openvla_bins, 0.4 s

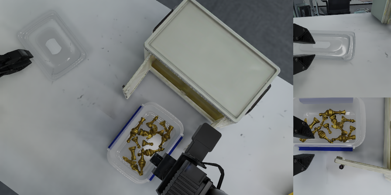R 46 179 828, -10 8 99, 79 61 3, 32. L -363 -120 945, 63 -38 68, -44 55 71, 22. Camera 954, 0 -18 -98

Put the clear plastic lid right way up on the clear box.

123 126 133 125 129 129 76 123 132 133 132 124 132 55
